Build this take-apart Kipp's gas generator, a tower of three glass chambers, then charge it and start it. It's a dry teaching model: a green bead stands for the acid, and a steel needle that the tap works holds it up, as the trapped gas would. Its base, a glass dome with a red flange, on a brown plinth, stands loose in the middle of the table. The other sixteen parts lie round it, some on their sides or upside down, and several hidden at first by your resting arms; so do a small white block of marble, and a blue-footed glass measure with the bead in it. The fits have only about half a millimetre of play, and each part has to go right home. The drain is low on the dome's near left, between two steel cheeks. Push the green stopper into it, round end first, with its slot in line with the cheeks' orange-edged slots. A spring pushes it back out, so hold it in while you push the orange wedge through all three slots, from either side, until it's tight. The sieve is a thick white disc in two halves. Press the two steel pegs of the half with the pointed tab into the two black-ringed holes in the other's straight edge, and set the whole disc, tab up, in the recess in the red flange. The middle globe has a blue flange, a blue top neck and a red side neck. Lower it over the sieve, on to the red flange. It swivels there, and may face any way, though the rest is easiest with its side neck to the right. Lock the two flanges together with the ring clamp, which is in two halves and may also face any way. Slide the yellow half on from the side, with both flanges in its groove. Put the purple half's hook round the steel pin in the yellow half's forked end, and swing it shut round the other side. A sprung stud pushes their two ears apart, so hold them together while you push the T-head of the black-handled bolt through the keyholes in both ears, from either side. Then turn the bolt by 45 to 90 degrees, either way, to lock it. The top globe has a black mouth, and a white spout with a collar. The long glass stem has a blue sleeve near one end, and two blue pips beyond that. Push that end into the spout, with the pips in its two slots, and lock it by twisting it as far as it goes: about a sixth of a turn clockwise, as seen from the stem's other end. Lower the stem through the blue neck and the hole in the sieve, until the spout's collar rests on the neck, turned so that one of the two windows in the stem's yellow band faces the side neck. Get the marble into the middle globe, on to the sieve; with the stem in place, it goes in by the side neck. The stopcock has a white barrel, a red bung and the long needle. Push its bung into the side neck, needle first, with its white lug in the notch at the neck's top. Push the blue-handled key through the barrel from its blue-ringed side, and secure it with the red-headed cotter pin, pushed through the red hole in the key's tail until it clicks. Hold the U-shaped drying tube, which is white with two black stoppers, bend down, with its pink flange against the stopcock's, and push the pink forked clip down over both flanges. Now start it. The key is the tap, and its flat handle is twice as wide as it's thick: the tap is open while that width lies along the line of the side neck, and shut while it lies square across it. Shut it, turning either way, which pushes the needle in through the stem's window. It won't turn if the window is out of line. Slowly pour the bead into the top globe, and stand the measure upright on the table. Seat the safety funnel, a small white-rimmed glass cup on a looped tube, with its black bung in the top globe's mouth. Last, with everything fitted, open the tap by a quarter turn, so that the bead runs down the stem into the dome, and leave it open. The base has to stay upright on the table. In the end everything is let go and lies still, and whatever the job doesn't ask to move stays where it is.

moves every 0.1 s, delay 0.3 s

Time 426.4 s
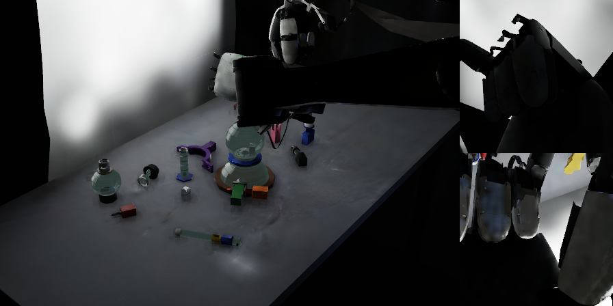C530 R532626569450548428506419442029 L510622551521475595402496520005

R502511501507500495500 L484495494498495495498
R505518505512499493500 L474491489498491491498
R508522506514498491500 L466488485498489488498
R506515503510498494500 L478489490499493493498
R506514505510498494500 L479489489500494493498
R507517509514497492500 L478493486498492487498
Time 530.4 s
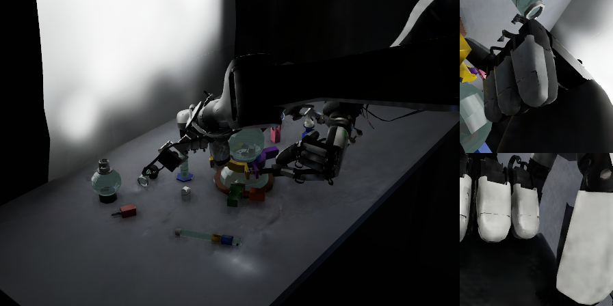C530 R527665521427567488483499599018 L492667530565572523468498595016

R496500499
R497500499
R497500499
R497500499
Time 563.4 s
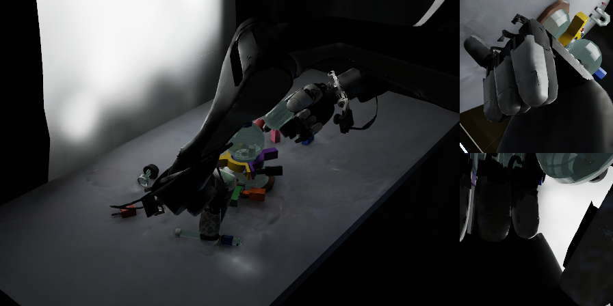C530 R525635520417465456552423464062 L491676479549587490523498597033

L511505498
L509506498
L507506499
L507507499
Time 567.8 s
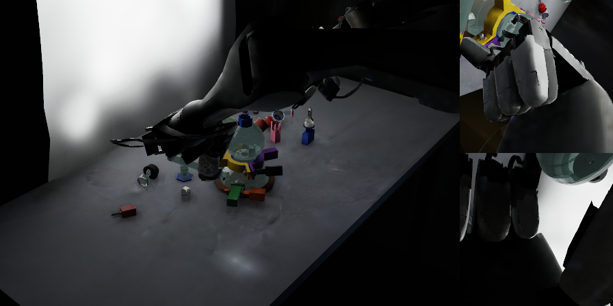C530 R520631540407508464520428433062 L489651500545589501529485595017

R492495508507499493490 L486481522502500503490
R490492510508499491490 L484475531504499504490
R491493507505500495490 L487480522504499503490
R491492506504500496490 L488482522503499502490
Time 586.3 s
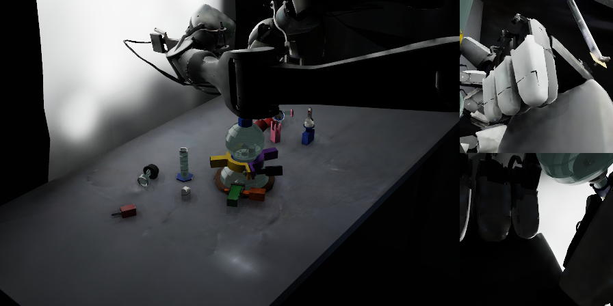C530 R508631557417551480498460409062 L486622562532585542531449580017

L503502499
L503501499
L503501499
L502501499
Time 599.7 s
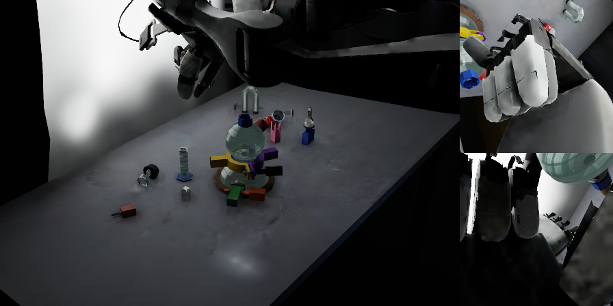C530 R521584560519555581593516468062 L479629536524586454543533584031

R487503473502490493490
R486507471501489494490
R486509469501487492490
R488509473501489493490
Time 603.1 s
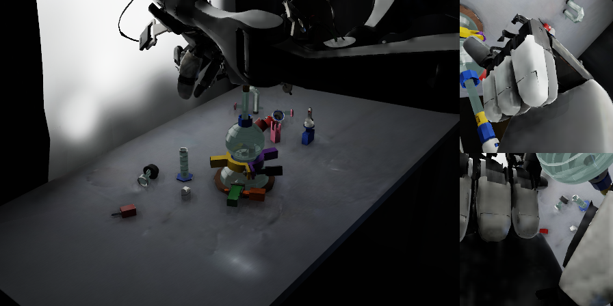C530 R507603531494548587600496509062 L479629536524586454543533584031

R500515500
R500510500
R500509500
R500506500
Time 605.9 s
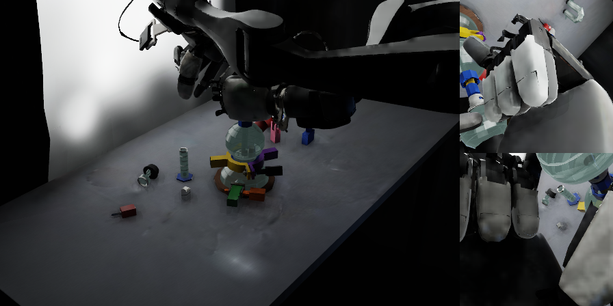C530 R507620531496548588600496507062 L479629536524586454543533584031

R499503499
R499503499
R499502502
R500502504
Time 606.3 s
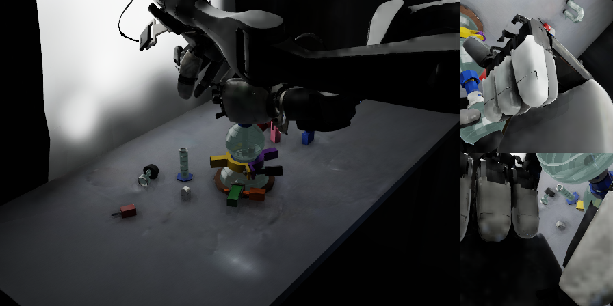C530 R507621531496548588600496507062 L479629536524586454543533584031

R501502503
R501503501
R502503499
R502503498
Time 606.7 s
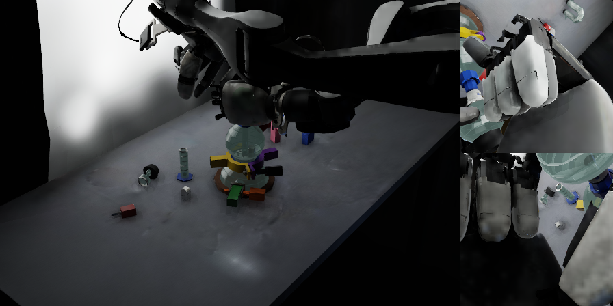C530 R507622531496548588600496507062 L479629536524586454543533584031

R501503499
R501504500
R500504500
R499504500
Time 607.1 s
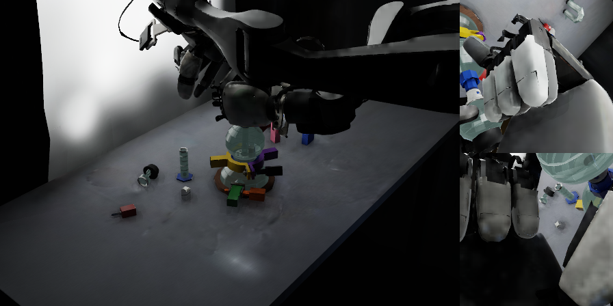C530 R507622531495548588600496507062 L479629536524586454543533584031

R500503500
hold
hold
hold
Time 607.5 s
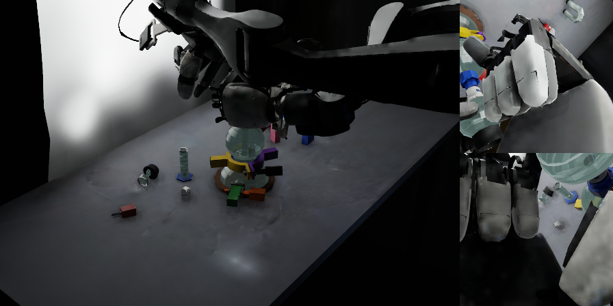C530 R507623531496548588600496507062 L479629536524586454543533584031

R500504500
R500507500
R500508500
R500508500
R500508500
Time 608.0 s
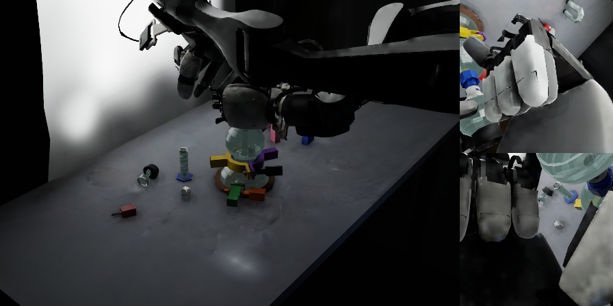C530 R507625531496548588600496507062 L479629536524586454543533584031

R500508500
R500508500
R500509500
R501510500
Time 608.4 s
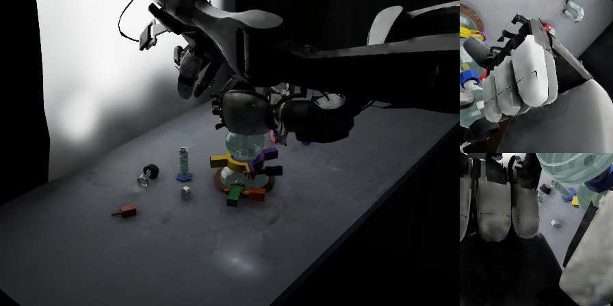C530 R507627531496548588600496507062 L479629536524586454543533584031

R501509500
R500509499
R500509499
R500507499
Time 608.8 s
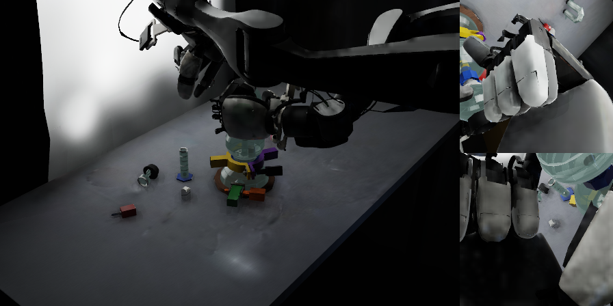C530 R507630532495548588600496507062 L479629536524586454543533584031

R501504499
R501502500
hold
hold
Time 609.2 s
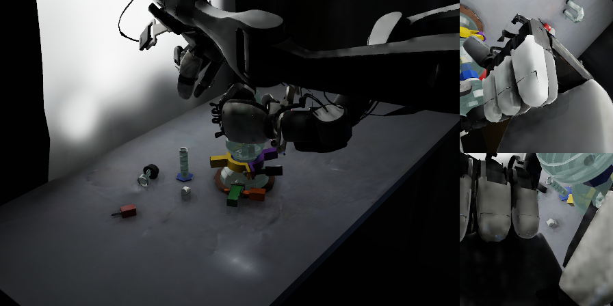C530 R507632532496547588600496507062 L479629536524586454543533584031

R501502500
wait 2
R500500500500499500524
R500501500500499500524
R500501500500500500520
R500501499499500499512
R501491494499500499508 L496495493504499500500
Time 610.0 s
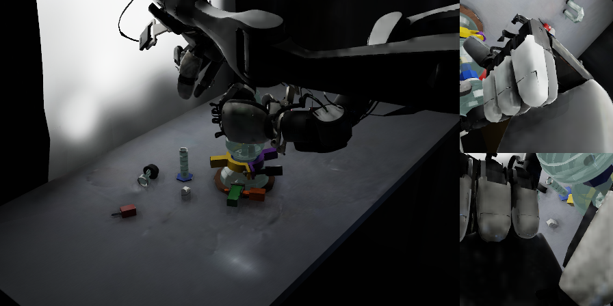C530 R507631531495547588600497507068 L479629536524586454543533584031

R501481488500500500506 L492490486507497499500
R501472479500497501505 L486497476512498499500
R501470473499494502500 L482507470516500501500
R504473468498490502500 L483521465515500502500
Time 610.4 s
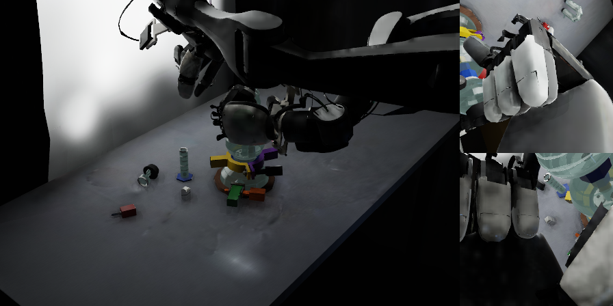C530 R508630530497548588600494507076 L479627535525587458543528586031

R507476467499488501500 L486530464512500502500
R506483475499490501500 L490526471507500502500
R508486475498490500500 L492527472505500503500
R509485471499487500500 L496530475507501503500
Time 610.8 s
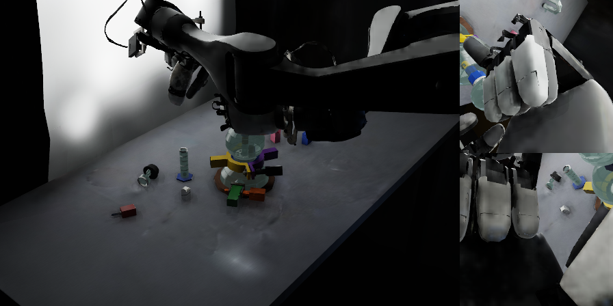C530 R509620519486548587598496518076 L474631527523595480545507589031

R509485472499487500500 L497531475505501502500
R506491484499493501500 L495535470502500503500
R502496496 L495535471502500503500
L498535470501500503500
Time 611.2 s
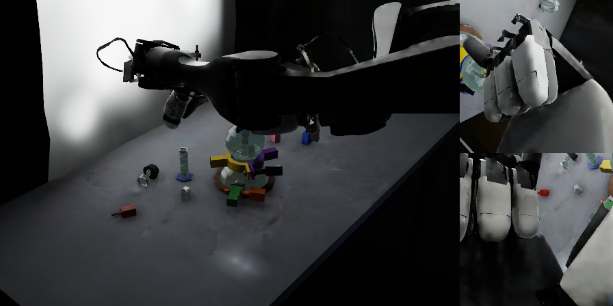C530 R512615508473549583594496533076 L473641520519598491548499588031

L499537470501500502500
L500537470501500501500
L501537471500501501500
L502527478
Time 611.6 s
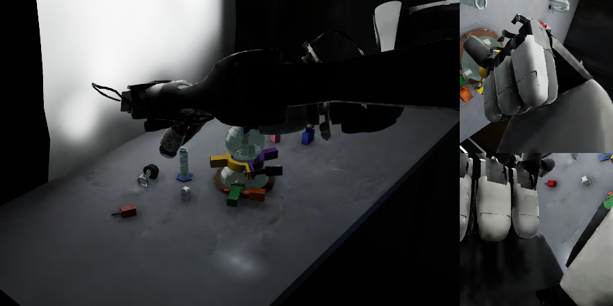C530 R512614507470549582593497536076 L471652513515599500547493588031

L501522482499500500500
L501518487502500500500
L502518486501500500500
L502517486500501501500
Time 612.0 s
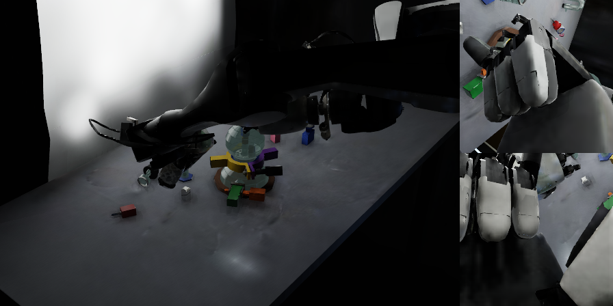C530 R512614507470549582593497535076 L471662505513599502548492587031

L502513490
L502511492
L501509494501500500500
L501508494
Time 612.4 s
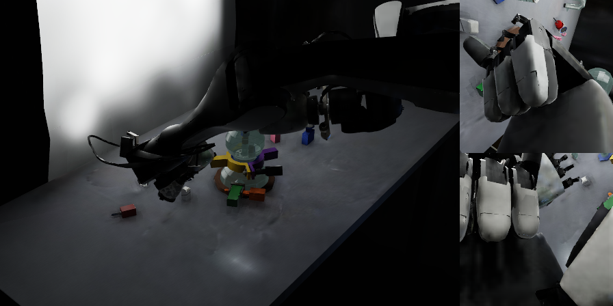C530 R512614507470549582593497535076 L471667501512599504548490587031

L501508493
L501508494500500500500
L500505497
L501504497
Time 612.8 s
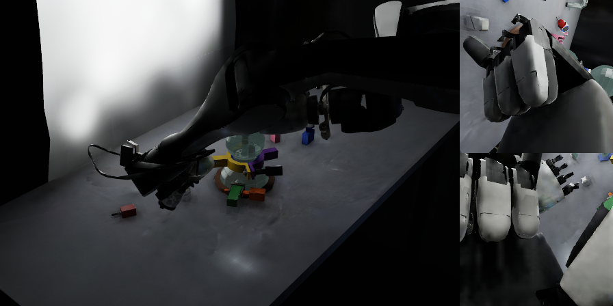C530 R512614507470549582593497535076 L471670499512599505548490587031

hold
hold
hold
hold
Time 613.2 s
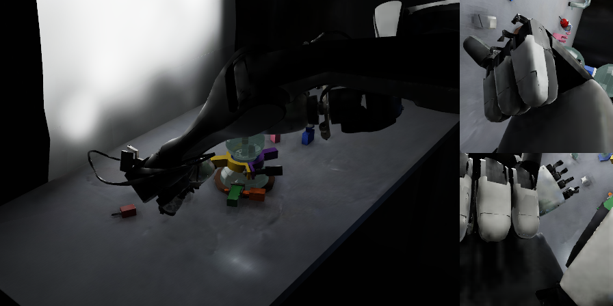C530 R512614507470549582593497535076 L471671498512599506548489587031

L504496504499501501500
L508492509498503502500
L511492523499504503500
L510493533501504505500
L507496528502502504500
L507501526502501502500
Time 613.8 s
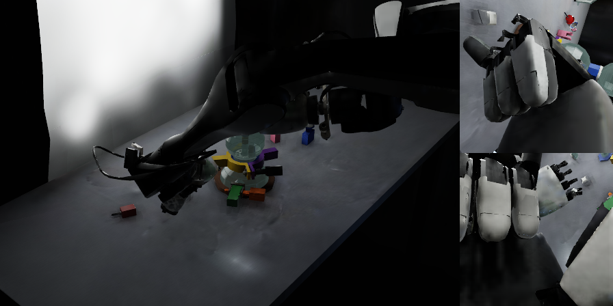C530 R512614507470549582593497535076 L473670500509600502552494585031

L504504523
L502505521502501501500
L500506516
L499509509
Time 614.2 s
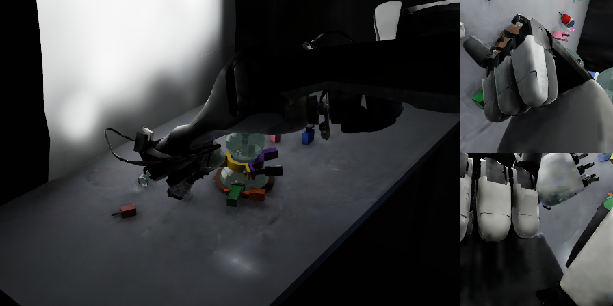C530 R512614507470549582593497535076 L475670510504600503554495584031

L500509506
L501508505
L501508503
L501508502
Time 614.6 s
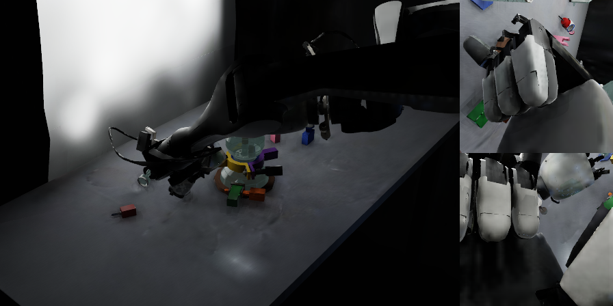C530 R512614507470549582593497535076 L475672514504600505554494584032

L501509501
L501507500
L501504500500500500466
L500502500501500500466
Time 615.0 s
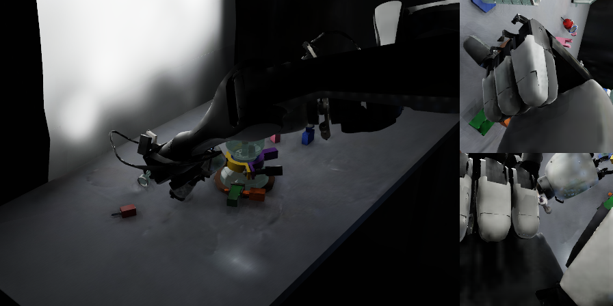C530 R512614507470549582593497535076 L475675515504600505554494584032

L500501500500500500480
L500501499500500500490
L500500500500500500490
L501500500500500500490
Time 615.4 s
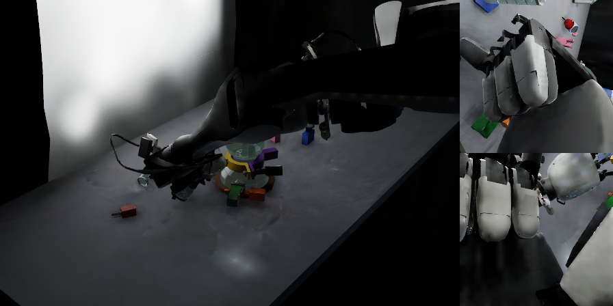C530 R512614507470549582593497535076 L475676515504600506554493584013

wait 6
R494493503498502500500 L503489499501503500490
R487486506496505499500 L506478498503505501490
R481483517495509498500 L509473496506508502490
R479484526494512496500 L512473495507511502490
R485490521496509497500 L509483494504508501490
R488494525496510496500 L511484495506509502490
